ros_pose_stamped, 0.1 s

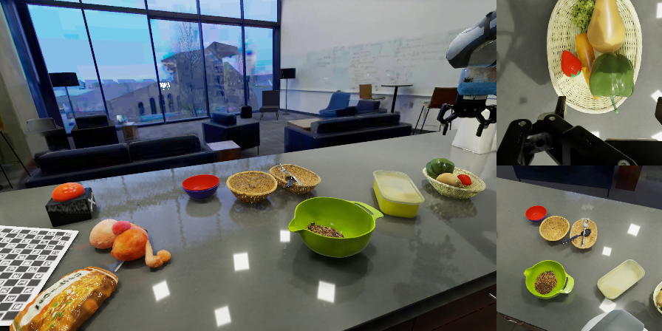R 520 -370 199, 0 0 -100, 72 70 0, 87. Camera 3 588 416, 89 -31 -35, -34 -94 -4
pose: {position: {x: 0.5199, y: -0.3702, z: 0.1995}, orientation: {x: 0.389, y: 0.921, z: -0.001, w: 0.002}}
gripper: {position: 0.0872}

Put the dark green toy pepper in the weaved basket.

finished: true
